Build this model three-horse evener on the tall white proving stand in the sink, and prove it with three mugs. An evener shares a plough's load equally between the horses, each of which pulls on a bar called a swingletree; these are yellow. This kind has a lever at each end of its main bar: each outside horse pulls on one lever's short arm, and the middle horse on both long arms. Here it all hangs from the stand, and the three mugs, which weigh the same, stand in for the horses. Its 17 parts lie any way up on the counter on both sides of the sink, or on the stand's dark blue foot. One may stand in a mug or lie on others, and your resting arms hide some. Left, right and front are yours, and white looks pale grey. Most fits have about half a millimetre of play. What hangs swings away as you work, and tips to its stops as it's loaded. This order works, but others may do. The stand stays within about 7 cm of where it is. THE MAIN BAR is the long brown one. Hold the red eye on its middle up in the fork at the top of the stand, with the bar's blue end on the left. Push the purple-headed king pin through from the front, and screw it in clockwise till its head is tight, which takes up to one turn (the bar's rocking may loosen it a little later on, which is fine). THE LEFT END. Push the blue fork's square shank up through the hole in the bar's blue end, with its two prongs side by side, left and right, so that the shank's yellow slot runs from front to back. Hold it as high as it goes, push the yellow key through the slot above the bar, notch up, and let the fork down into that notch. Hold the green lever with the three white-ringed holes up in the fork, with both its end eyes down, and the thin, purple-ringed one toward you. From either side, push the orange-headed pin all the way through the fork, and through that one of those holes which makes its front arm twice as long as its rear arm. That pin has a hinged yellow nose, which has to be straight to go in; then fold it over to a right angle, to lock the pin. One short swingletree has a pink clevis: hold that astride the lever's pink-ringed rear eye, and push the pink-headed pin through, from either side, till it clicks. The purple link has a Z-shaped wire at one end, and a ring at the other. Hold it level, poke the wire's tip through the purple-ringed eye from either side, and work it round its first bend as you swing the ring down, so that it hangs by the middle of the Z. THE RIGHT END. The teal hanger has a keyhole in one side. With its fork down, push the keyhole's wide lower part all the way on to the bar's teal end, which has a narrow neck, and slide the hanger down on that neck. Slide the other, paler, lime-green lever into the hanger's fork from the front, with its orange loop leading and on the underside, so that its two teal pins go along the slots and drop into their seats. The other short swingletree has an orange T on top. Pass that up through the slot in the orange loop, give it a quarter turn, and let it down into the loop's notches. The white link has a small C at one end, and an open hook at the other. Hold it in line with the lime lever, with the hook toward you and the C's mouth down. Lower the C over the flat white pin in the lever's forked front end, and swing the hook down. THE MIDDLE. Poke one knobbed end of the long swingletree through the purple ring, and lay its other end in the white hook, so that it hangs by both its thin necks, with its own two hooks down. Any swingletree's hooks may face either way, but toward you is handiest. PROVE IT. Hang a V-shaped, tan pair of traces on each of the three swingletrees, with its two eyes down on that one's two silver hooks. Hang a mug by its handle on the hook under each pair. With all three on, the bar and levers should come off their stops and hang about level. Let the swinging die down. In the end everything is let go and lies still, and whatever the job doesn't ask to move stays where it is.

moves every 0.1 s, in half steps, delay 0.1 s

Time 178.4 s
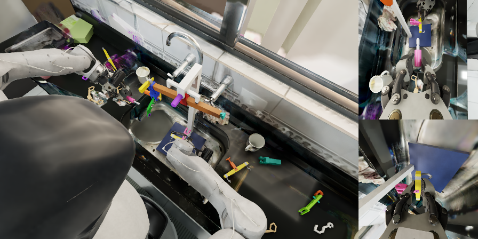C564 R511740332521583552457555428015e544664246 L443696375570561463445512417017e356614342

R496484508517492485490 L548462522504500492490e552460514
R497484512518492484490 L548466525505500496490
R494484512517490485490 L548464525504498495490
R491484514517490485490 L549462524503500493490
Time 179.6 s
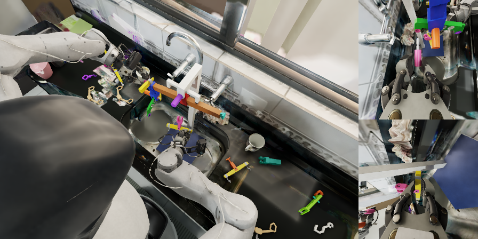C564 R509728346532540586498591459015e540667250 L464680384576556466447521418017e374604346

R477454536528502480490e465528520 Le518484497
R474450536529504482490e460534519
R472450533528508487490
R472444533528510487490
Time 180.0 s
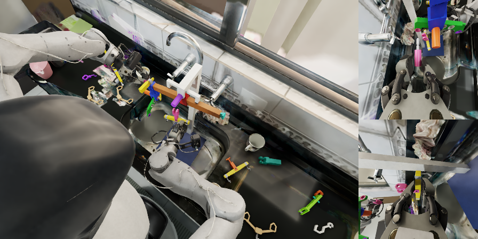C564 R505718353538516591511597478015e533671254 L464680384576556466447521418017e376603346

R476458525519506492490
R476462522517506493490e463530507 Le518486497
R480456524521508492490e458538503 Le519484496
R480466520518510494490
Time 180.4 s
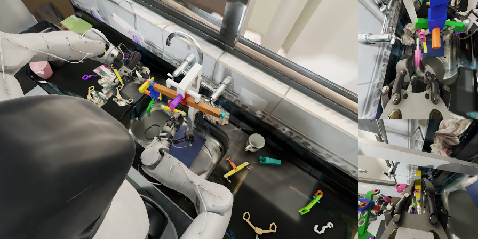C564 R500708359543498590518598493015e526674259 L464680384576556466447521418017e377602346

R488482511509506496490
R488482511509504496490
R493478510512504496490e474530492
R488480511510504497490e473538487
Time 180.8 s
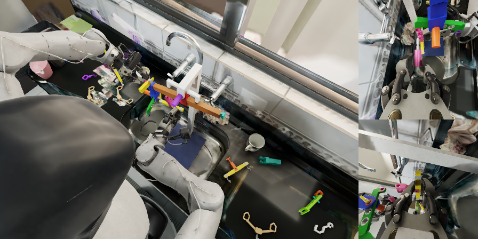C564 R497702362546488588522597502015e519677261 L463680384576556466447521418017e378601346

R496494505504506499490 Le516488498
R495492506504504499490 Le518488497
R495488506506502498490
R496488505506502498490e482526486
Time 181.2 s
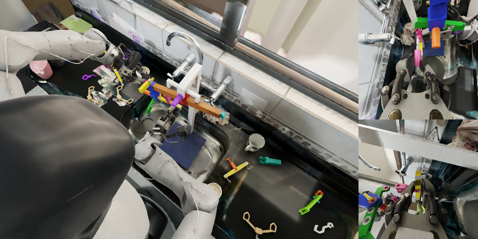C564 R496700363548483586524597506015e515682260 L464680384576556466447521418017e380600346

R498490504e480532482
R501502502501504502490
R503498500503504498490
hold
